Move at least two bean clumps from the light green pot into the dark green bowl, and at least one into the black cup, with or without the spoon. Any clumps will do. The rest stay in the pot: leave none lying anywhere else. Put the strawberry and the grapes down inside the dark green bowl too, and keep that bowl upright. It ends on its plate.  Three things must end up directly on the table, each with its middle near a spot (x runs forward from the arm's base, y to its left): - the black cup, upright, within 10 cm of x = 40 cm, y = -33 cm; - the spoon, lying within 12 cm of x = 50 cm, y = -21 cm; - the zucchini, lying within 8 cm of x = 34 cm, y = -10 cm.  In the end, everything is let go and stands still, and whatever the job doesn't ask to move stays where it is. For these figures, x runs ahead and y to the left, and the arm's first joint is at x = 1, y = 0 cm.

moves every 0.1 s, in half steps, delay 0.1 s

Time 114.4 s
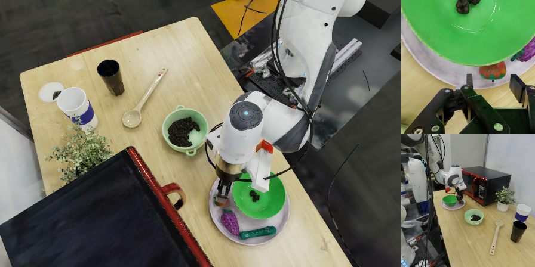C563 R515724315492598482476480405055e571591405

R487544470
R488538472
R490534473
R491532475
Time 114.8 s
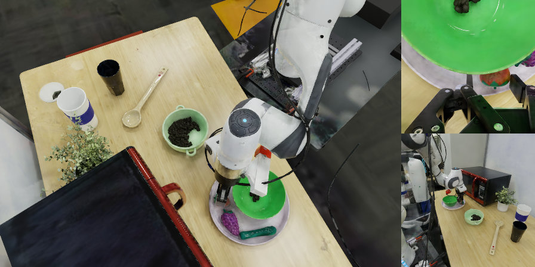C563 R515729314492598482476480405055e569594402

R493532476497498494500
R491532477497498494500
R491530477
R491524477496496496500
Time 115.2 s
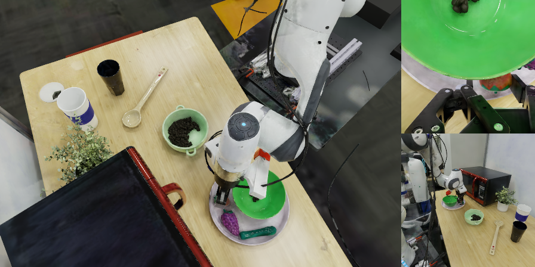C563 R515732313492598482476481405055e569595400

R493520479496496496500
R493516482496496496500
R493514482
R494514483
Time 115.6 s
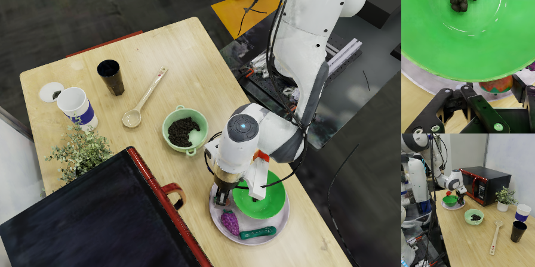C563 R514733313492598481476480405055e568596399

R493514485
R494512489
R499508493
R501502496
